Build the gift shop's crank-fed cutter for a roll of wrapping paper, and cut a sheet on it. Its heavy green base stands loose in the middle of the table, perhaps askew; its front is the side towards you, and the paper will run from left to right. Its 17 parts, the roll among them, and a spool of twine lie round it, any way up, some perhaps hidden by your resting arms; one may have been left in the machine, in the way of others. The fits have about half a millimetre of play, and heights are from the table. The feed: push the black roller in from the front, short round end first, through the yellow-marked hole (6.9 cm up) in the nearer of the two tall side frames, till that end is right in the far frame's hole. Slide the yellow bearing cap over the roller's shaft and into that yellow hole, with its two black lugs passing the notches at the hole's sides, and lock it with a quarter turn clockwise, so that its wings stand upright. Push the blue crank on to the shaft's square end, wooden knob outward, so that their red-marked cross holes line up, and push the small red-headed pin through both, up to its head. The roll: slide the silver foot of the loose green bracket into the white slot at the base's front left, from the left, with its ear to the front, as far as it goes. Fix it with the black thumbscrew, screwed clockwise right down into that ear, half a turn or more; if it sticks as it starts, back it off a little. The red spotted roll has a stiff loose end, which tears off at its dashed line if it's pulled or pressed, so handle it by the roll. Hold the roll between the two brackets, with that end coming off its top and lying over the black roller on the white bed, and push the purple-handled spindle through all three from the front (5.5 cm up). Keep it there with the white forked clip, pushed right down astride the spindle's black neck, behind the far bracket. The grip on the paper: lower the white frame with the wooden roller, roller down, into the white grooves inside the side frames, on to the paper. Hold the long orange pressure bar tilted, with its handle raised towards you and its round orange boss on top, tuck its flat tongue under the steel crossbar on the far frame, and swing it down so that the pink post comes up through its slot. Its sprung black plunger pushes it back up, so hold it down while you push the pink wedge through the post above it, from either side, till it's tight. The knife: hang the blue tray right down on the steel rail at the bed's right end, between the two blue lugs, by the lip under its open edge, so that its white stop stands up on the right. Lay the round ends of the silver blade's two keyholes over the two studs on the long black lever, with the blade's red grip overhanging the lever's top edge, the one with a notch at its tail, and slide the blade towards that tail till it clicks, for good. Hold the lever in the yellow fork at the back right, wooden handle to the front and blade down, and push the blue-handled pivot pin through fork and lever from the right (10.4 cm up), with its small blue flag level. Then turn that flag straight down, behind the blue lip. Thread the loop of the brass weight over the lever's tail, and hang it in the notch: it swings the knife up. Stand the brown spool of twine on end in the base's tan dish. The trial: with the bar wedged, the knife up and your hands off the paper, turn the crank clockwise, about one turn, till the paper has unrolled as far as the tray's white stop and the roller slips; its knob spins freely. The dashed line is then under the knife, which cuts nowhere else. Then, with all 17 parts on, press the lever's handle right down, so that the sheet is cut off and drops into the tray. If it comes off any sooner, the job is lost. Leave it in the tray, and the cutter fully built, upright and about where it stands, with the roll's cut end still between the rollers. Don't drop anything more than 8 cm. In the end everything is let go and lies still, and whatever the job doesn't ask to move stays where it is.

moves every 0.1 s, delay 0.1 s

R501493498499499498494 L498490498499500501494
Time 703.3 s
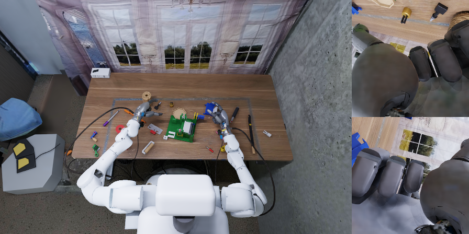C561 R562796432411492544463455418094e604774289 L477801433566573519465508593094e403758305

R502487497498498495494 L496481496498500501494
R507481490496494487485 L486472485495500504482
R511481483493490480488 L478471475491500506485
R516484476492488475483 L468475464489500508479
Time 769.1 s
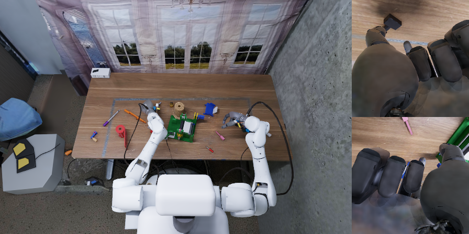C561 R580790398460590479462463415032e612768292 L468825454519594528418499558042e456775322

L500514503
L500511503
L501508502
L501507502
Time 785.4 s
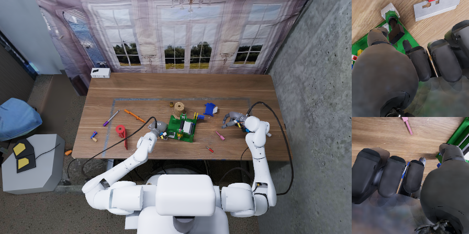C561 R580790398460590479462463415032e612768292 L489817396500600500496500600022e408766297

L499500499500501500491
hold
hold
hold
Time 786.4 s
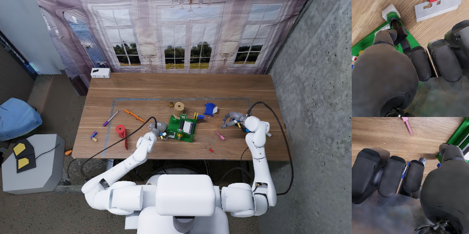C561 R580790398460590479462463415032e612768292 L489817396500600500499500600007e407765298

L499504500500518500496
L498504500500518500496
L498504500500518500496
L498503501499518501496
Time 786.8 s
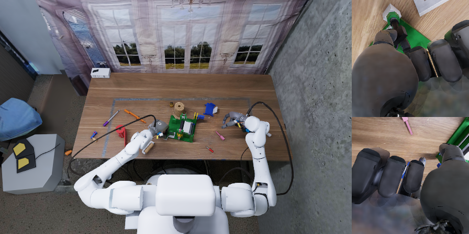C561 R580790398460590479462463415032e612768292 L489818395500600501524499597007e401758300

L498503501499518501496
L498502501500518501496
L498503501500518500496
L498503501499518500496
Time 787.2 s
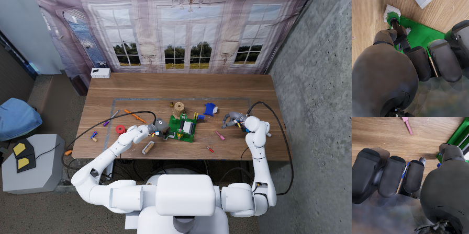C561 R580790398460590479462463415032e612768292 L489818395500600501548499587007e400753306

L498503501499518501496
L498505501500518501496
L498507501500518501496
L498506502499517501496
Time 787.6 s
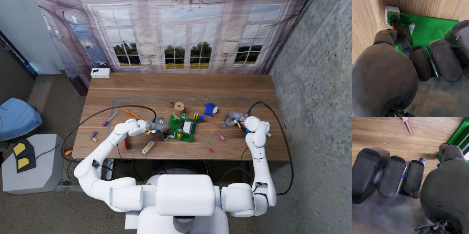C561 R580790398460590479462463415032e612768292 L489818395501600501570499572007e402751315

L498506502499510501496
L498504502
L499503501
L499502501
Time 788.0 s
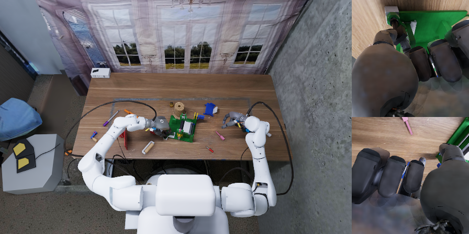C561 R580790398460590479462463415032e612768292 L489818395501600500578499562007e405750322

L500500500500500500496
hold
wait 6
L500500500500500500534
L500500500500500500534
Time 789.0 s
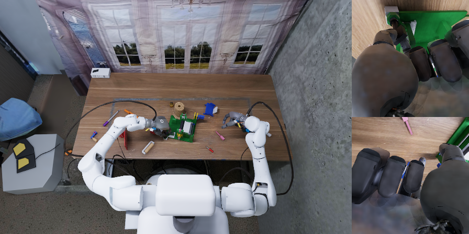C561 R580790398460590479462463415032e612768292 L489818395501600500578499563010e405750322

L500500500500500500523
hold
hold
hold
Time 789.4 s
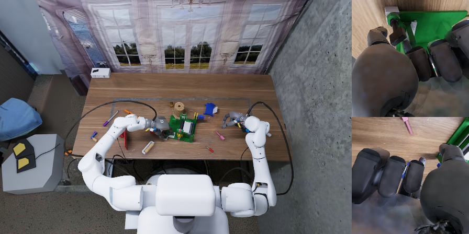C561 R580790398460590479462463415032e612768292 L489818395501600500578499562035e405750321

hold
L499495501500498501500
L498489501500496501500
L500487501500485500500
L501488500500475500500
L503494494500470500500
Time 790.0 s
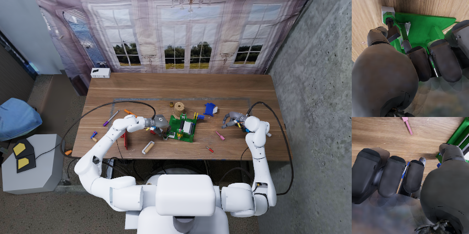C561 R580790398460590479462463415032e612768292 L487815397499600500567500574035e402749316

L506496492500469499500
L506498491500468499500
L505498492500467499500
L508497492499467498500
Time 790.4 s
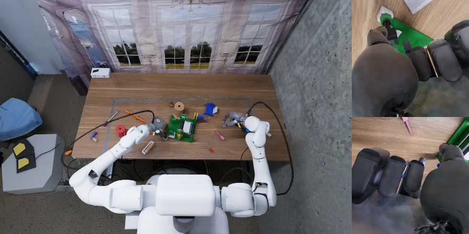C561 R580790398460590479462463415032e612768292 L486814397498600501526500597035e399754303

L510498492499467497500
L510499491499468497500
L511501490499468497500
L511502492499469497500
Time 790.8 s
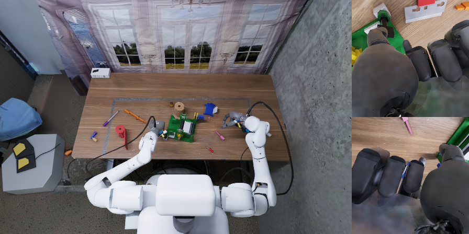C561 R580790398460590479462463415032e612768292 L485812397498600501477498597035e413768301

L511504494498471497500
L508507495498480498500
L506508497498487499500e543520487
L501506498499493500500e527514484
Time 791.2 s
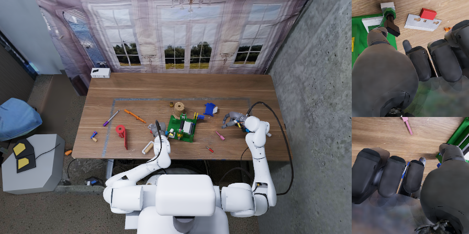C561 R580790398460590479462463415032e612768292 L488812395499600501445499584035e432778304

L500506496498497499500
L498503499
hold
hold
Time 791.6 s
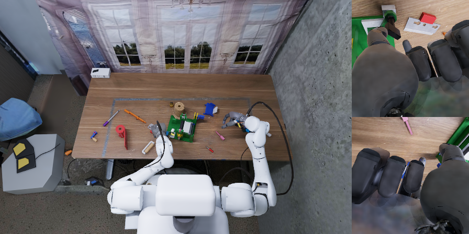C561 R580790398460590479462463415032e612768292 L488814395499600500442500581035e437781301

hold
L501503500500503499500
L501505500500506499500
L499505500501506500500e495502485
L500504501501505500500e502505482
L500505498
